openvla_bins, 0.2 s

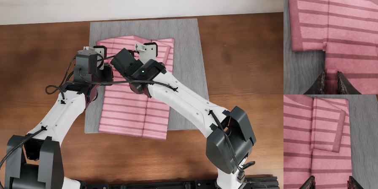R 46 -86 812, 27 -30 91, 95 -4 -30, 34. L -130 -93 868, 21 -36 91, 98 3 -21, 12. Camera 911, -1 -36 -93

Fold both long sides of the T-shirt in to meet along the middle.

142 122 122 131 126 128 97 128 124 122 132 118 132 0
